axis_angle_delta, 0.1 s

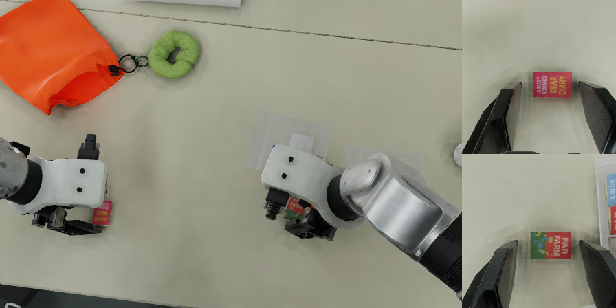R 269 -56 13, 3 42 -91, 99 -15 -3, 47. L 215 183 13, 8 -51 -85, -99 -14 -1, 46. Camera 65 -17 689, 36 8 -93, 22 -98 0

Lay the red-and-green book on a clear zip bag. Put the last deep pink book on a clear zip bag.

right position: 0.1 -0.2 -0.2; rotation: -0.99 -0.13 -0.03 0.5; gripper: 2.2
left position: -0.1 -0.1 -0.2; rotation: 0.08 0.52 -0.85 0.1; gripper: 2.2
